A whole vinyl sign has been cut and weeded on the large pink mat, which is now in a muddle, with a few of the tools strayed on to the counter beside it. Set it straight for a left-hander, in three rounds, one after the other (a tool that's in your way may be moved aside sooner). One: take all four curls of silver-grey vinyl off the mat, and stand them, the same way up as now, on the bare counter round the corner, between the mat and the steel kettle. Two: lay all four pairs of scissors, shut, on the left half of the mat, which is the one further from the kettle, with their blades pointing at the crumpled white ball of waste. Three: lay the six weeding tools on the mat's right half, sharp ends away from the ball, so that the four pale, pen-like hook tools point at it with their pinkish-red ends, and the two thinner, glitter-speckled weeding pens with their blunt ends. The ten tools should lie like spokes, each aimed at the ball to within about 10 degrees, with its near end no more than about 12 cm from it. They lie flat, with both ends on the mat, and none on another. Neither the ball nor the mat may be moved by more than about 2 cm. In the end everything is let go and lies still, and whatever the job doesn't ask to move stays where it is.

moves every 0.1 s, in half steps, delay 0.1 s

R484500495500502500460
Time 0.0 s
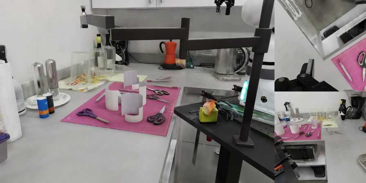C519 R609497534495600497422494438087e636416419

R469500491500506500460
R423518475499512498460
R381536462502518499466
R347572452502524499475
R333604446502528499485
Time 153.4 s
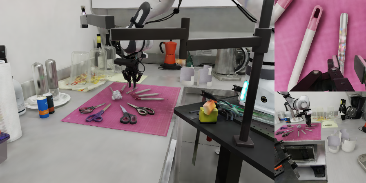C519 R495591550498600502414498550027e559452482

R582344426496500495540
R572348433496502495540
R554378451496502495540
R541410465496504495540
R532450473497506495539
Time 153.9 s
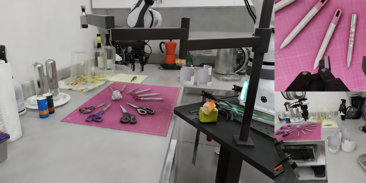C519 R503566543498600501412498548058e569434474

R523480480497506495529
R519496484498506496520
R515500486498506496511
R512498488498506496500
R511494490500506496500
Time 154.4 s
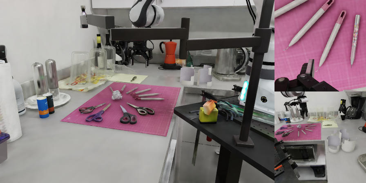C519 R505564541499600500412499548087e572431472

R507494492501506497500
R505494493
R505494496
R505496497
R504498500
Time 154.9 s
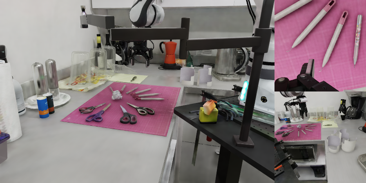C519 R506564540500600501414499551087e573430471

hold
hold
hold
hold
hold
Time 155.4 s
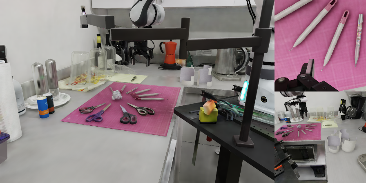C519 R506563540500600501414500551087e573430471

hold
hold
hold
hold
hold
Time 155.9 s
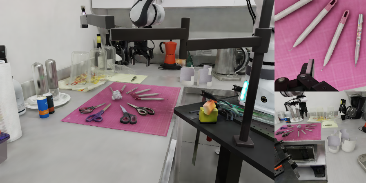C519 R506563540500600501414500551087e573430471

hold
hold
hold
hold
hold
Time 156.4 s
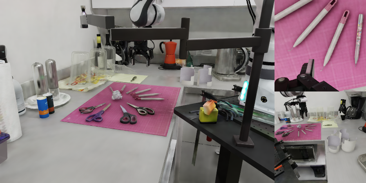C519 R506563540500600501414500551087e573430471

done
